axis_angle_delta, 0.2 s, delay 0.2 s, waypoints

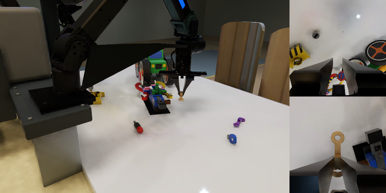R 419 -227 95, 0 -1 -100, -69 72 -1, 9. L 247 277 224, 42 0 -91, 79 48 37, 18. Camera -146 -737 383, 56 74 -37, 79 -61 0

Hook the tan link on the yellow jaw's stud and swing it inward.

right position: 0.4 2.8 1.1; rotation: 0.02 0.03 1.00 19.6; gripper: 0.0
left position: 0.0 0.0 0.0; gripper: 1.7
